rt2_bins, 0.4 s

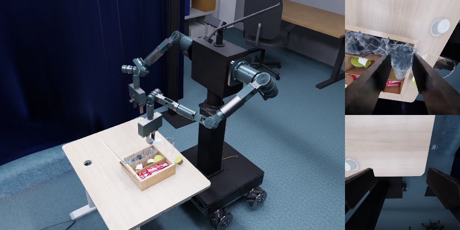R 424 -276 158, 0 0 -100, -1 -100 0, 79. L 517 42 147, 1 -5 -100, -97 -23 0, 31. Camera 1211 1300 1300, -46 -68 -56, -83 56 0

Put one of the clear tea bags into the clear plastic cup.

0 128 128 128 128 128 128 0 57 136 129 136 130 128 163
